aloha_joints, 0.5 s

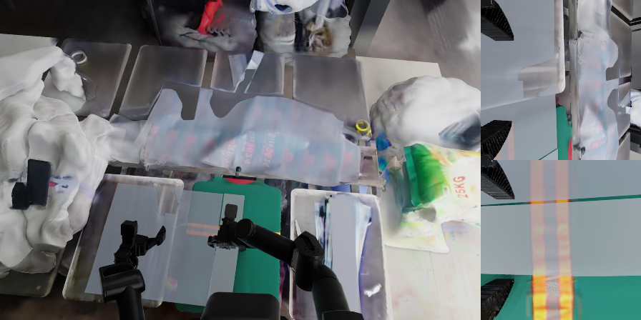R joints -53 -5 85 -55 -133 22 -65, 403 40 -9, 2 1 -100, -17 -98 -1, 105. L joints 8 9 18 -115 -8 47 -37, 470 342 127, 77 -20 -60, -22 -97 3, 105. Camera 39 8 1425, 48 -2 -88, -3 -100 1
[0.148, 0.163, 0.314, -2.010, -0.134, 0.826, -0.651, 1.00, -0.930, -0.085, 1.484, -0.967, -2.324, 0.379, -1.135, 1.00]

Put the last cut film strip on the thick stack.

[0.148, 0.163, 0.314, -2.010, -0.134, 0.826, -0.651, 1.00, -0.930, -0.088, 1.482, -0.975, -2.325, 0.378, -1.139, 0.86]
